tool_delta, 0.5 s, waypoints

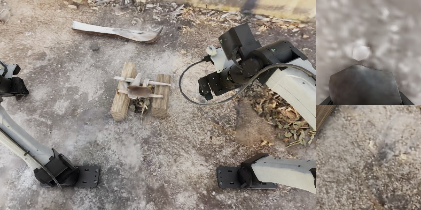R 180 513 337, -17 92 35, 90 0 43, 97. L -606 696 427, -3 97 23, 99 0 13, 44. Camera 711, -1 89 46, 100 1 0

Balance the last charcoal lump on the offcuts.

R500500500500500500501 L515540413496496527495
